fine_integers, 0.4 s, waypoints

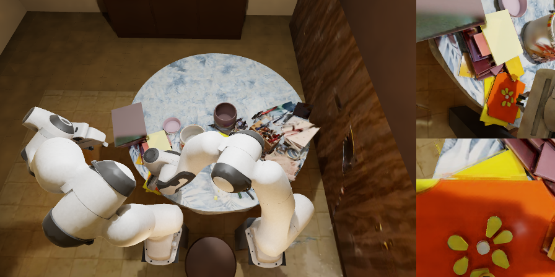R 267 275 67, 3 2 -100, 91 -41 2, 10. L 313 525 307, 0 -47 -88, -2 -88 47, 78. Camera -106 29 1221, 46 1 -89, 2 -100 0
26704,27546,6675,26384,16978,558,1037,31278,52535,30672,26494,-258,36,7800

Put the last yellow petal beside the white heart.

27091,31131,3354,26481,16948,-99,582,31277,52535,30669,26495,-257,36,7800
